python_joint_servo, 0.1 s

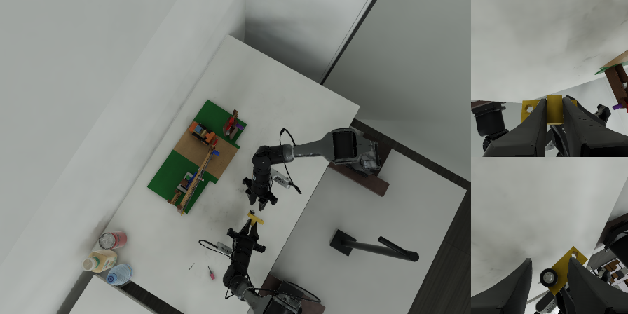R joints 34 116 -77 49 60 110, 254 41 75, -29 60 -75, -89 12 44, 34. L joints -1 97 -26 -89 57 -8, 237 109 65, 18 -83 -53, 96 2 29, 14. Camera 291 131 1440, 8 -14 -99, -86 -50 0
right.servo_j([0.585, 2.017, -1.337, 0.861, 1.053, 1.924])
right.gripper.move(0.034)
left.servo_j([-0.026, 1.697, -0.461, -1.550, 0.989, -0.148])
left.gripper.move(0.014)

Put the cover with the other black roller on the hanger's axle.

right.servo_j([0.577, 2.012, -1.327, 0.857, 1.072, 1.916])
left.gripper.move(0.000)
